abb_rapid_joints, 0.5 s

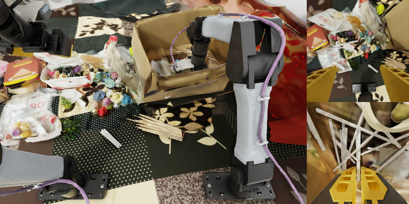R joints 10 131 110 -69 2 -91, 437 -181 46, 1 -4 -100, 98 19 0, 6. L joints 12 77 95 -82 6 12, 276 289 295, 45 -2 -89, -3 -100 0, 93. Camera -86 4 548, 61 0 -80, 0 -100 -1
T_ROB_R: MoveAbsJ [10.0,130.7,109.6,-68.7,2.5,-91.0], vmax, fine, tool0;
T_ROB_R: g_MoveTo 6.3;
T_ROB_L: MoveAbsJ [11.9,77.0,95.5,-82.5,6.2,12.2], vmax, fine, tool0;
T_ROB_L: g_MoveTo 93.0;

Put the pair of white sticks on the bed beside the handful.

T_ROB_R: MoveAbsJ [9.7,128.2,113.4,-74.0,1.2,-91.3], vmax, fine, tool0;
T_ROB_R: g_MoveTo 0.8;
